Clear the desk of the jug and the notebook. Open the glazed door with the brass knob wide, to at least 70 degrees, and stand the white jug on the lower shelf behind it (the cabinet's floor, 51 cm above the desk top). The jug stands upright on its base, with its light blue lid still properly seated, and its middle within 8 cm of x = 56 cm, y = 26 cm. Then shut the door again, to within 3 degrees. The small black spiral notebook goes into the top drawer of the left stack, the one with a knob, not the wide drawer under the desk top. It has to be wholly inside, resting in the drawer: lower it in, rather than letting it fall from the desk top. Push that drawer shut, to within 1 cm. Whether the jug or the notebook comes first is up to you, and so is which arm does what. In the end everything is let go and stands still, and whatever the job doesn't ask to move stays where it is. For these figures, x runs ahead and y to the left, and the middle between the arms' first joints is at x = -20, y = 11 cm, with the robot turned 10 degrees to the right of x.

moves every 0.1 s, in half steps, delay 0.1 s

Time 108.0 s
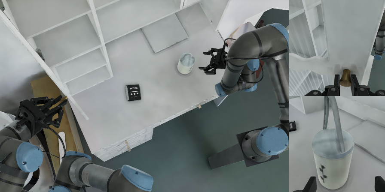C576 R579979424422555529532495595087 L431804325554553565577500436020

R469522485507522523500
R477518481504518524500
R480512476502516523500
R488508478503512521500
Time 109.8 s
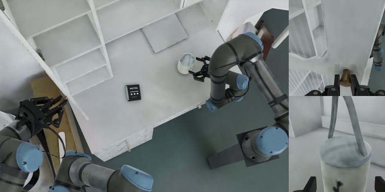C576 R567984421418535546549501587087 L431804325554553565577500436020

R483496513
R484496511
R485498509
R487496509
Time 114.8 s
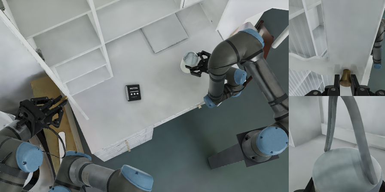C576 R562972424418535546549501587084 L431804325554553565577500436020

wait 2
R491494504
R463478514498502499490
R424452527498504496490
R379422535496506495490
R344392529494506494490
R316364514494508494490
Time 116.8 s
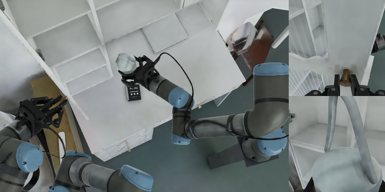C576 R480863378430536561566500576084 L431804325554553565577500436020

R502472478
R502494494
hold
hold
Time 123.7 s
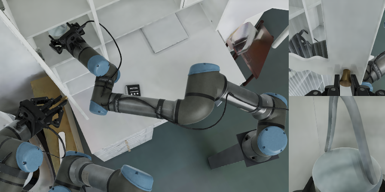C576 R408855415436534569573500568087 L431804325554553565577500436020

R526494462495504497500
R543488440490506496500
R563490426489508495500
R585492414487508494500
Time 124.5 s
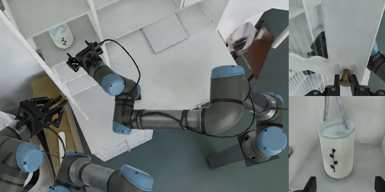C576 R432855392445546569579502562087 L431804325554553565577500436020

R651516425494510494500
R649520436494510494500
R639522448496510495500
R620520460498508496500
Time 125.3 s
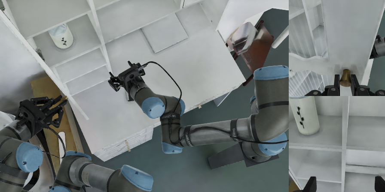C576 R475862375454553571584501554087 L431804325554553565577500436020

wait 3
R493506496
R477528483498500499500
R455566467496502500500
R432606447494502498500
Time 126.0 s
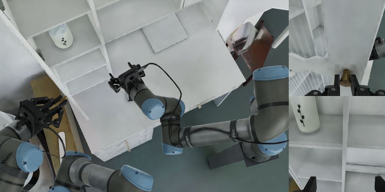C576 R473865373454553571584501554087 L431804325554553565577500436020

R417644429492502497500
R410676410493502496500
R410708396493504496500
R418740382493504496500
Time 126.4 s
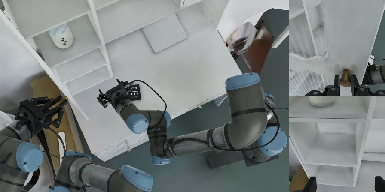C576 R459891360456557569585502552087 L431804325554553565577500436020

R434764376493506496500
R458782372493506496500
R480686419
R498694421497502498500
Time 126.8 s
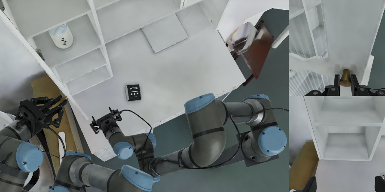C576 R448937338460561568587502549087 L431804325554553565577500436020

R514718414498504499500
R516696422
R533690433499504497500
R550702437
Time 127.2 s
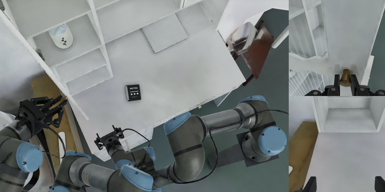C576 R450971325462562568588502547087 L431804325554553565577500436020

R579772420499504497500
R593748438501504498500
R599720456503506499500
R596688471
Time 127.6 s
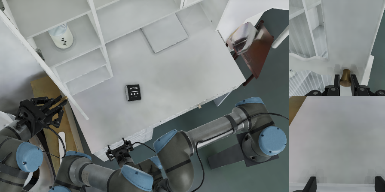C576 R463999313464563569589501545087 L431804325554553565577500436020

R584650482
R566608492503502499500
R543566496
R521530501
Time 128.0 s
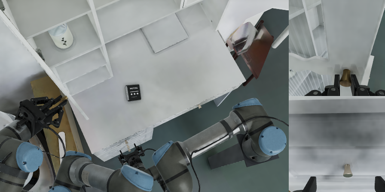C576 R477999310465562571590500544087 L431804325554553565577500436020

R506510502
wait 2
R503502502
R503502502
hold
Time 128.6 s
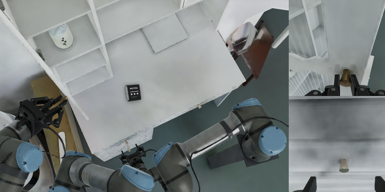C576 R479999310466561571590500543087 L431804325554553565577500436020

hold
hold
L509500508500498500490
L518500516500494500490
L526500523500490500490
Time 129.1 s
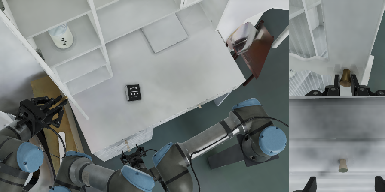C576 R479999310466561571590500543087 L432804325554553566577500437020

L523500524500488500490
L523500524500490500490
L523500524500490500490
L523500524502490501490
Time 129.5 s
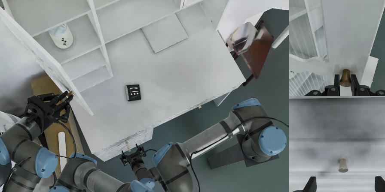C576 R479999310466561571590500543087 L437804329549554569581500442020

L523500524503488499490
L515500517501492498490
L514500519500492500490
L514500519500492500490
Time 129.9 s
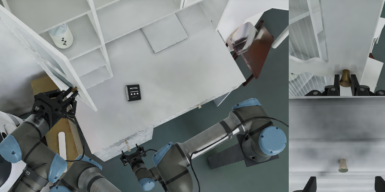C576 R479999310466561571590500543087 L440804333545553572585500447020

L519500526500488500490
L519502526500488500490
L518502528500488500490
L518502528500490500490
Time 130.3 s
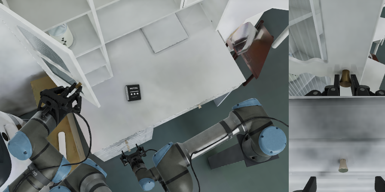C576 R479999310466561571590500543087 L444804337540553575588500452020

L518502528500490500490
L518502528499490502490
L512502519500492500490
L510502518498492499490
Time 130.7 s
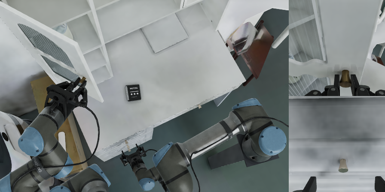C576 R479999310466561571590500543087 L447803342536553577591500458020

L510502521500490500490
L514502530499488502490
L514502530500488500490
L514502530498488499490
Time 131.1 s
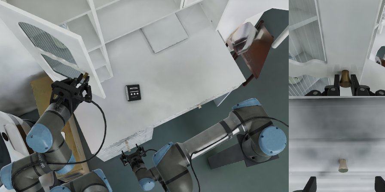C576 R479999310466561571590500543087 L450803346531553579593500463020

L512502529500488500490
L512502529499488502490
L512502529500490500490
L509502520498492499490
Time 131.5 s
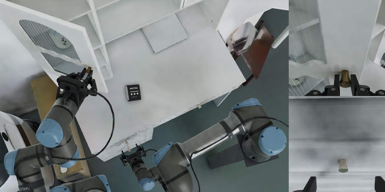C576 R479999310466561571590500543087 L452803351526553581595500470020

L508502521500492500490
L507502523499492502490
L509502531500490500490
L509502531498488499490
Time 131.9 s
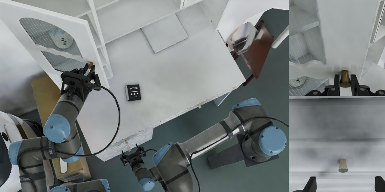C576 R479999310466561571590500543087 L454803356522553582597500474020

L507502533500488500490
L507502533499488502490
L507502530500490500490
L507502530498488499490
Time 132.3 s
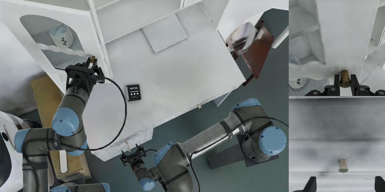C576 R479999310466561571590500543087 L455803362516553583598500481020

L503502521500492500490
L502502523499492502490
L502502523499492502490
L503502533498488499490
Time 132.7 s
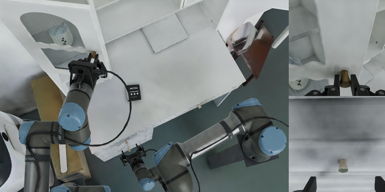C576 R479999310466561571590500543087 L456804366512553584599500486020

L503502533500488500490
L502502534500488500490
L501502532499488502490
L501502532500488500490
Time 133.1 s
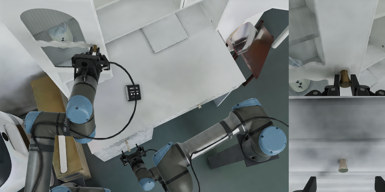C576 R479999310466561571590500543087 L457804372506553585600500493020

L501502532500488500490
L501502522500492500490
L499502523498492499490
L498502525498492499490
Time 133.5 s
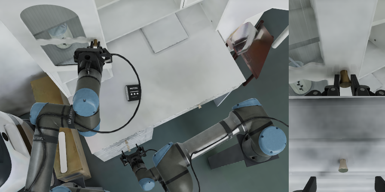C576 R479999310466561571590500543087 L457804377501553585600500499020

L497502534500490500490
L497502531499490502490
L496502533499488502490
L494502532497488501490
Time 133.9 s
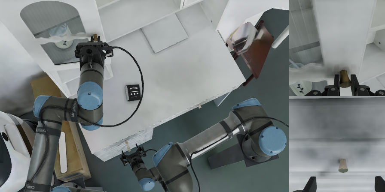C576 R479999310466561571590500543087 L457804383496553585600500505020

L496502533500488500490
L495502530500490500490
L496502521500492500490
L495502518500492500490
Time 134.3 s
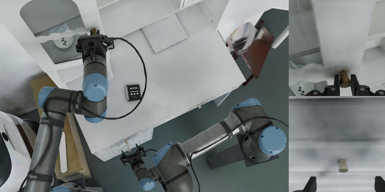C576 R479999310466561571590500543087 L456804389490553584599500512020

L495502518500492500490
L493502522500492500490
L494502520499494502490
L494502517499494502490
